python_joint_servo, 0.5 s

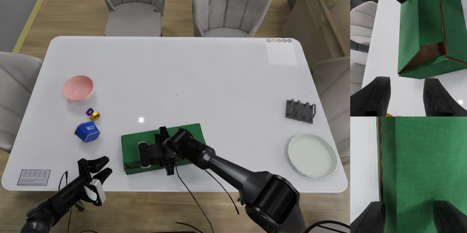R joints 48 106 -81 1 47 -55, 298 34 101, 22 28 -93, 95 17 28, 44. L joints 23 68 -9 80 -56 30, 247 211 127, 73 -56 -39, -51 -7 -86, 29. Camera -3 -5 896, 49 -1 -87, -1 -100 1
right.servo_j([0.842, 1.853, -1.417, 0.013, 0.817, -0.964])
right.gripper.move(0.044)
left.servo_j([0.410, 1.192, -0.156, 1.390, -0.969, 0.519])
left.gripper.move(0.029)

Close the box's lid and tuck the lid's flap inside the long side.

right.servo_j([0.843, 1.859, -1.411, 0.011, 0.796, -0.959])
right.gripper.move(0.042)
left.gripper.move(0.030)
